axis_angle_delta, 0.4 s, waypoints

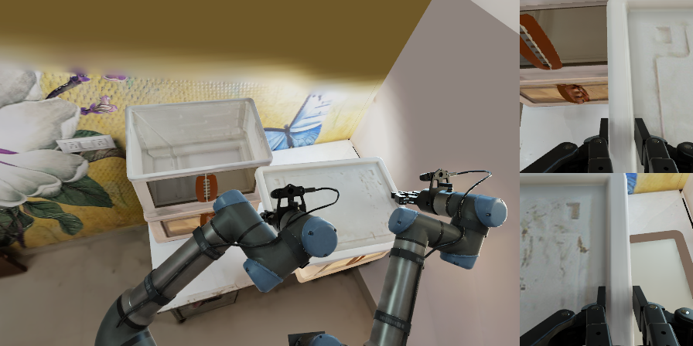R 434 -633 562, 61 13 -78, 15 -99 -5, 25. L 363 -169 583, 59 12 -80, 15 -99 -5, 25. Camera -12 3 1342, 56 -16 -81, -9 -99 13

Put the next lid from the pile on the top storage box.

right position: 5.9 13.7 5.3; rotation: -0.64 0.56 -0.52 1.4; gripper: 0.0
left position: 6.5 13.8 4.8; rotation: -0.60 0.63 -0.49 2.0; gripper: 0.0
